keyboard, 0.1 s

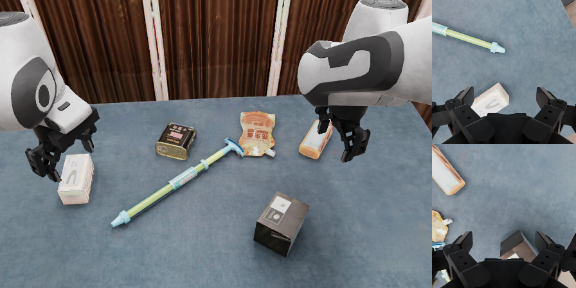R 263 591 548, 0 100 0, 37 0 -93, 85. L -300 587 488, 2 100 1, -52 2 -85, 85. Camera 814, 0 73 68, 100 0 0

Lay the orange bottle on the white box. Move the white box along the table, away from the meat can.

R> d2 f6 w10 q2 L> a3 f6 w5 e3
